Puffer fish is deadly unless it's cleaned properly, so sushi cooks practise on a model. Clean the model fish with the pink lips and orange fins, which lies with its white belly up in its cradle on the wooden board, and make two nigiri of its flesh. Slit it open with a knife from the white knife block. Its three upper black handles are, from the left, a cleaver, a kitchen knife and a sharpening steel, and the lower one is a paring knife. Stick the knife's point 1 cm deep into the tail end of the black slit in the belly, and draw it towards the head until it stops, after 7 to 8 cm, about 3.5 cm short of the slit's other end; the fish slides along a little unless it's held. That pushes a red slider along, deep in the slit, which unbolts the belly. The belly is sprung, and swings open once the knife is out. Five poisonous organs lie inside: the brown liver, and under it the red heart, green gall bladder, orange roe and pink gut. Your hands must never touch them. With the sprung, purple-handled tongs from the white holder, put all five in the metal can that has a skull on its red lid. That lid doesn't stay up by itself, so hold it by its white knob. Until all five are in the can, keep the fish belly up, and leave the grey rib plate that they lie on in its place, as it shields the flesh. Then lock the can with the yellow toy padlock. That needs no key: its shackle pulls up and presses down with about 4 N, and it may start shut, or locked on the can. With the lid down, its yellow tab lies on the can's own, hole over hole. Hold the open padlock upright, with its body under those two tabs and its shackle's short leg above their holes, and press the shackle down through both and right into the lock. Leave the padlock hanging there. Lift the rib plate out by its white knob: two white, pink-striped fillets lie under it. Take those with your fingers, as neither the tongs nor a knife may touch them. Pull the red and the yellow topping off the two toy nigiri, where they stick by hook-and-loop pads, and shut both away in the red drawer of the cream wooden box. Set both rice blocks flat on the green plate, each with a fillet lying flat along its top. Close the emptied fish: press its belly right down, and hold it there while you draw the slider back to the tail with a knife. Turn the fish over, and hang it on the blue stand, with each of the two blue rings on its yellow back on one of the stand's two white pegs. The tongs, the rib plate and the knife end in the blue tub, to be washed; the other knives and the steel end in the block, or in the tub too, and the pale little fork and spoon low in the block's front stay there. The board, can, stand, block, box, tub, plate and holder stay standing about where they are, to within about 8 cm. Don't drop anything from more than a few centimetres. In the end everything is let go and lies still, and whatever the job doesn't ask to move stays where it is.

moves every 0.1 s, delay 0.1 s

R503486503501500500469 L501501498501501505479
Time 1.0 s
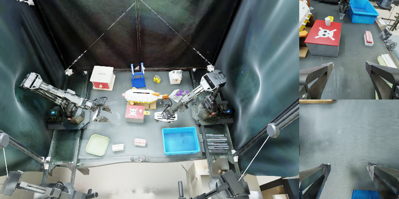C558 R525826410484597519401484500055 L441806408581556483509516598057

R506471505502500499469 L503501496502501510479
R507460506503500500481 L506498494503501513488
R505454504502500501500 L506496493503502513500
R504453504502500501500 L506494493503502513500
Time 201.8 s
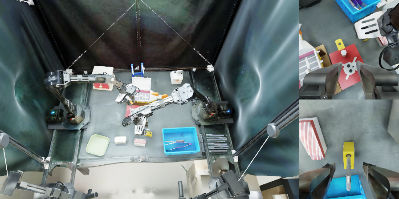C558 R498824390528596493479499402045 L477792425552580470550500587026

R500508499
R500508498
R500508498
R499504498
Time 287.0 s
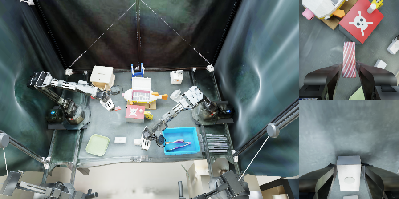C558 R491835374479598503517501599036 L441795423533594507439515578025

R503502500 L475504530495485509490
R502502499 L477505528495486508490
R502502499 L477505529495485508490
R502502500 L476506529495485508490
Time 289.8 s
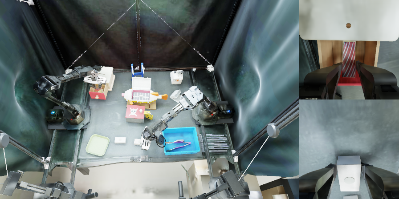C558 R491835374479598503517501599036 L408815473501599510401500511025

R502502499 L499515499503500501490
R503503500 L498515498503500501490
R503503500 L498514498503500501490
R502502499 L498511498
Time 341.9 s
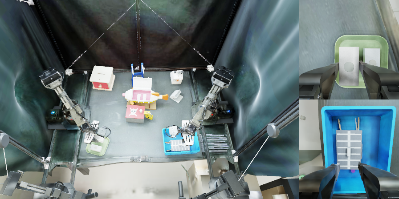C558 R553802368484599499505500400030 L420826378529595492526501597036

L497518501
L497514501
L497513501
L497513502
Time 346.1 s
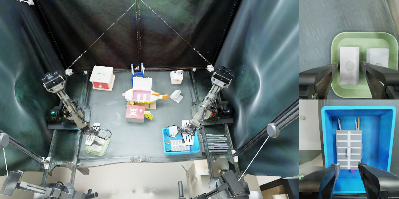C558 R553802368484599499505500400030 L419832378529595492526500597046

L503463507502505502500
L508460513501510503500
L515468523502512504500
L518476529502513504500
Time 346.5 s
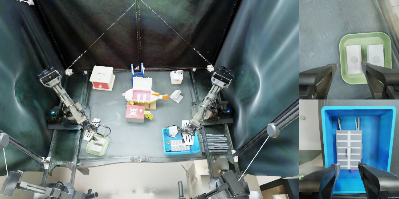C558 R553802368484599499505500400030 L421819383526596491537498593046

L516484524501511504500
L517484525501511504500
L518483526501514505500
L517484523501512504500
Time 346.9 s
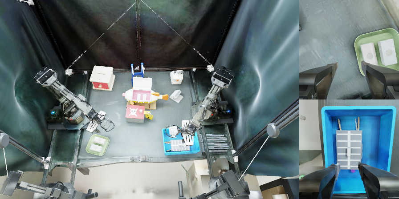C558 R553802368484599499505500400030 L427813393520597490554498584046

L518485525501512504492
L518485526501514505492
L518486524501512504495
L518488525501512504500
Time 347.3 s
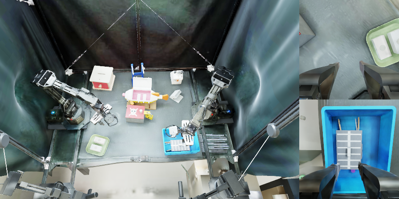C558 R553802368484599499505500400030 L433808404515598489566498575038

L520488527501515505500
L517490525501513505500
L518491526501513505500
L520491527501516504500
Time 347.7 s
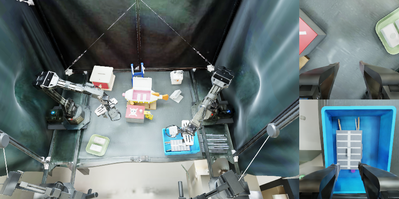C558 R553802368484599499505500400030 L438805413508599490579500561038

L518492524501512504500
L518493526501513504500
L520494528501516505500
L518495526501513504500
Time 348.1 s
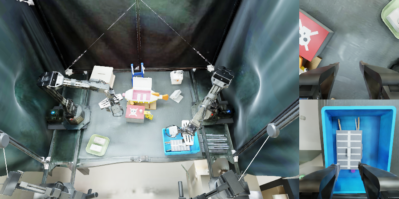C558 R553802368484599499505500400030 L445802424501600492590503544038

L518496527501513504500
L521496529502516504500
L518498526501513504500
L518499527501513504500
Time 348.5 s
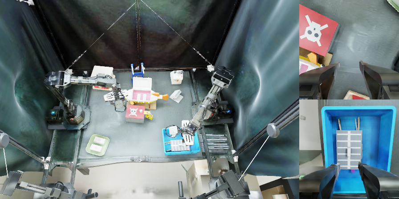C558 R553802368484599499505500400030 L450801433496600494595505530038

L520500529502516505500
L517499525501513504500
L519499526501513503500
L521500529501515504500
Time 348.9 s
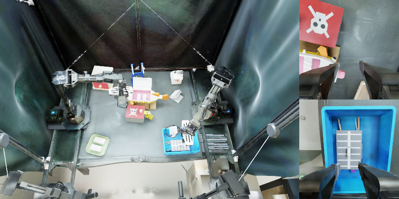C558 R553802368484599499505500400030 L456800442492600497599509514038

L520500527501514503500
L525502524501511503500
L530503522501510503500
L526503516500508502500
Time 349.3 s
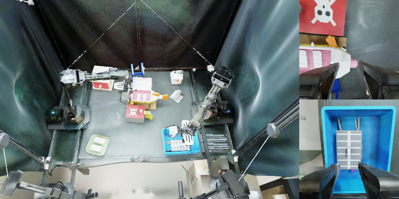C558 R553802368484599499505500400030 L464801451488599501599512499038

L529505512500505501500
L533507509
L526505505
L524506502
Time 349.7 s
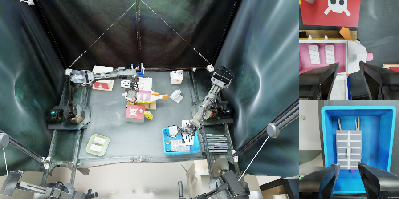C558 R553802368484599499505500400030 L474804455487599502599513496038

L523506502
L522506501
L518504499
L512506498
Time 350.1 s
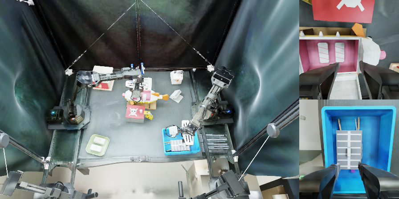C558 R553802368484599499505500400030 L480806457487599502599513496038

L508508497
L506507496
L505508496
L504507496
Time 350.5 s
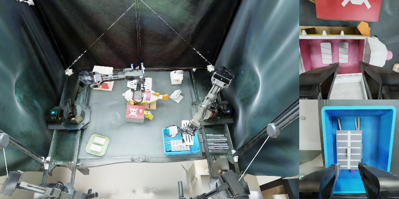C558 R553802368484599499505500400030 L482809457487599502599513496038

L503508495
L502508495
L501506495
L500504494
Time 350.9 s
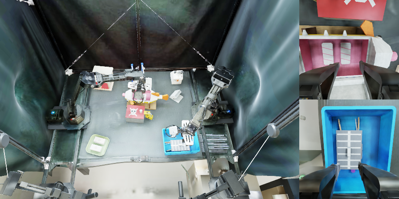C558 R553802368484599499505500400030 L482811458488599502599512496038

L500503495
L500502495
L500502494
L500502494
L500501495
L500501495
L500501494
L500501494
L500501494
L500501494
L500502494
L500501494
L501501495
L500502494
L500501495
L501501494
L500501494
L500501494
L500501494
L501500495
L500501495
L501501495
L501501495
L501504495
L502506494
L501507493
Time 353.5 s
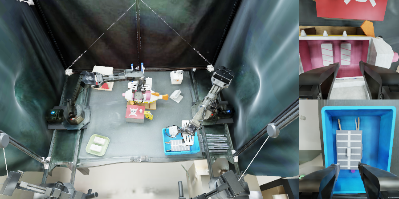C558 R553802368484599499505500400030 L482812457487599502599513495038

L501508493
L500509494
L501508494
L501508494
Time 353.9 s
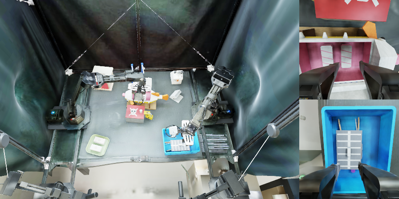C558 R553802368484599499505500400030 L483814457488599502599513495038

L501509494
L501508494
L501508494
L500509495
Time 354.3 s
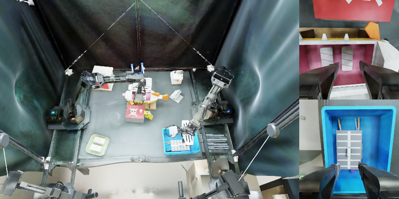C558 R553802368484599499505500400030 L483817457488599502599513495038

L500507495
L500508495
L501508495
L501507495
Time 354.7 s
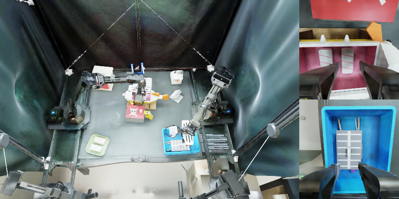C558 R553802368484599499505500400030 L483819457488599502599513495038

L501508495
L500509495
L500508495
L500506495
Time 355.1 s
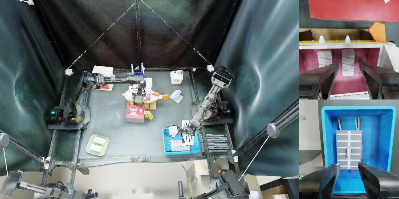C558 R553802368484599499505500400030 L483821457488599502599512495037

L500500500500500500500
hold
L500500499
hold
L500500498500500500477
L500500497499500500477
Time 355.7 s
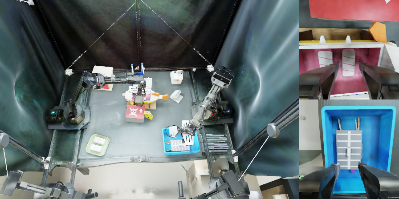C558 R553802368484599499505500400030 L483821457488599503599512495026

L499500498499500500487
L500499497499500500491
L500499498499500500491
L500499498499500500491
L500488498
L499476498
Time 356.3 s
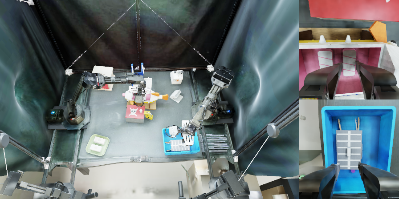C558 R553802368484599499505500400030 L483821457488599503599513495024

L501460498
L504448499
L495446487500496497490
L486447475500491497490
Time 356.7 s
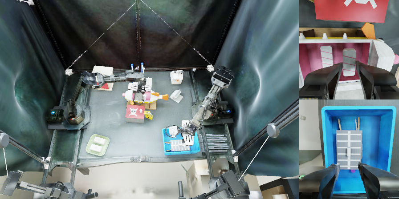C558 R553802368484599499505500400030 L481809456486599502599514497024

L481464466501488497490
L477482460500488498490
L476493460500488498490
L483495472500492498490
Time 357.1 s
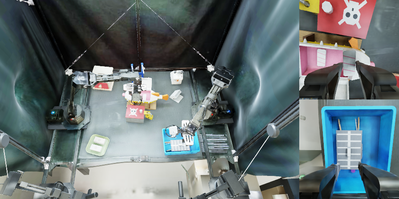C558 R553802368484599499505500400030 L474801445487599501598512514024

L483496472500492499490
L480498468499489499490
L477498463499488499490
L484497470499492498490
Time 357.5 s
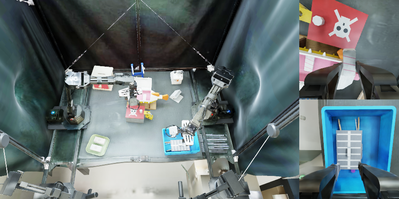C558 R553802368484599499505500400030 L467801436488599500595511528024

L483498472500492498490
L480499469500489499490
L477499463499488499490
L483499470499493499490
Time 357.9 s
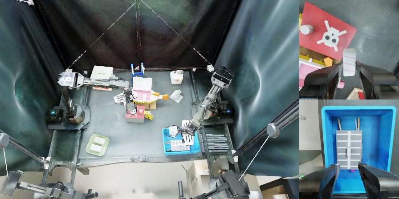C558 R553802368484599499505500400030 L460802426489599500591510541024

L483500472499492499490
L480502470500489499490
L477503465500487499490
L483502472499492499490
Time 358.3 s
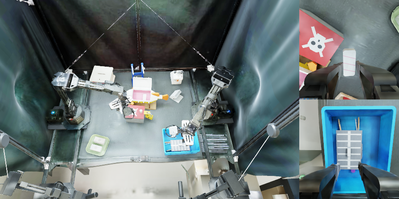C558 R553802368484599499505500400030 L453803417490600499584509553024

L482503472499492499490
L480504470499489500490
L477505463500489499490
L482504473500493500490
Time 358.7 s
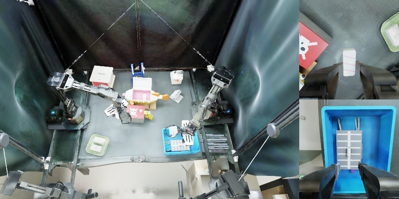C558 R553802368484599499505500400030 L446804407492600498576508564024

L482505473499492500490
L480507471499489500490
L476508465500488499490
L483506472500493500490
